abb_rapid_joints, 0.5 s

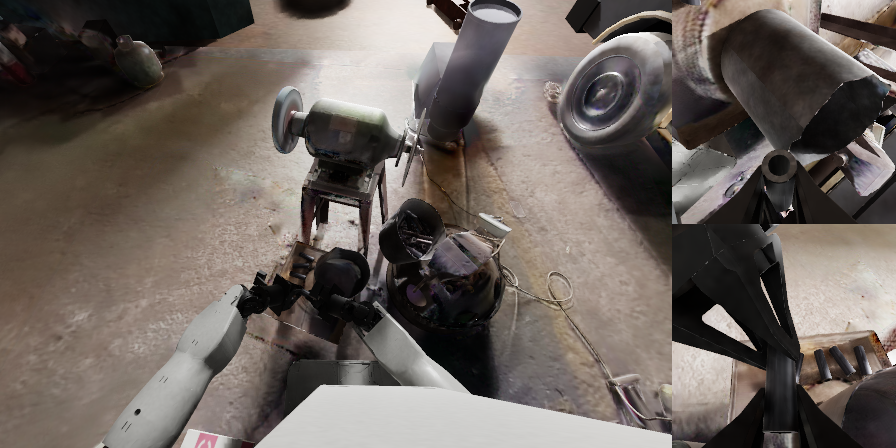R joints 10 -11 38 86 10 -8 24, 357 149 200, 37 78 -50, 90 -43 0, 20. L joints -19 34 -17 -98 127 24 -38, 371 186 203, 32 -56 -76, 74 -36 57, 20. Torso joints -387. Base. Camera 161 59 1044, 47 2 -88, 2 -100 -1
T_ROB_R: MoveAbsJ [9.8,-11.2,38.4,85.6,10.1,-8.2,24.3], vmax, fine, tool0;
T_ROB_R: g_MoveTo 20.4;
T_ROB_L: MoveAbsJ [-18.7,34.1,-16.9,-98.3,127.1,23.5,-37.9], vmax, fine, tool0;
T_ROB_L: g_MoveTo 19.8;
Set_torso [-386.5];
Set_base [0.0,0.0,0.0];

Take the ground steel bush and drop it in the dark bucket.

T_ROB_R: MoveAbsJ [9.8,-11.3,38.7,85.4,10.5,-8.8,24.2], vmax, fine, tool0;
T_ROB_R: g_MoveTo 0.0;
T_ROB_L: MoveAbsJ [-18.8,34.1,-16.8,-98.3,127.1,23.5,-37.6], vmax, fine, tool0;
T_ROB_L: g_MoveTo 34.4;
